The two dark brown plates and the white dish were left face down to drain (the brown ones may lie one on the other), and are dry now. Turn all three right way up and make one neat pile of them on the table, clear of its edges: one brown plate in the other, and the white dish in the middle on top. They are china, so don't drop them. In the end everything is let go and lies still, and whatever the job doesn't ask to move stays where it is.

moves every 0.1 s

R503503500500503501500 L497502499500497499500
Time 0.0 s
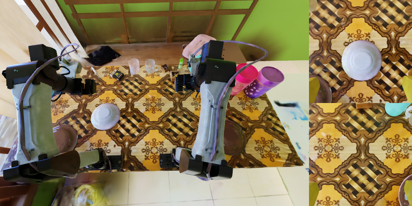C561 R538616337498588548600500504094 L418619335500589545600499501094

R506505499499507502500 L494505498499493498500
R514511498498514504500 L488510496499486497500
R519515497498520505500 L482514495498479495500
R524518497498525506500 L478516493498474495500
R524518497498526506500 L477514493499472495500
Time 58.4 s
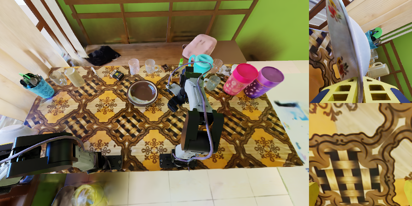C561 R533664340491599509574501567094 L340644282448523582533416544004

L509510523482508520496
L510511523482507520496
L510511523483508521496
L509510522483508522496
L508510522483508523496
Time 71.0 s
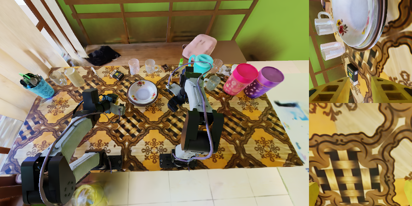C561 R533664340491599509574500567094 L446661347537561570475579444024

L501498501
L501498501
L501498501
L501498501
L501498501
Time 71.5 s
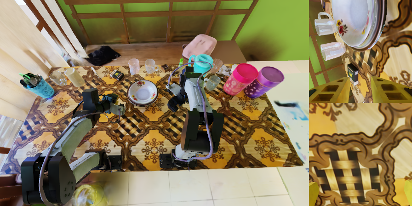C561 R533664340491599509574500567094 L446661347537561570474579445024

L501498501
L501498501
L501498501
L501499501
L501498501
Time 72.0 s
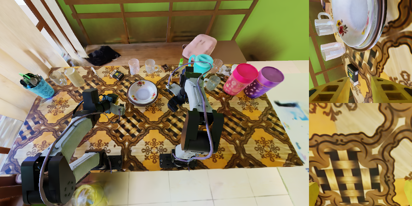C561 R533664340491599509574500567094 L446661347537561570474579445024

hold
hold
hold
hold
hold
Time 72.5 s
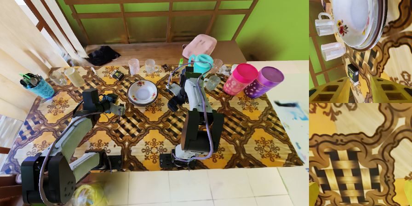C561 R533664340491599509574500567094 L446661347537561570474579445024

done
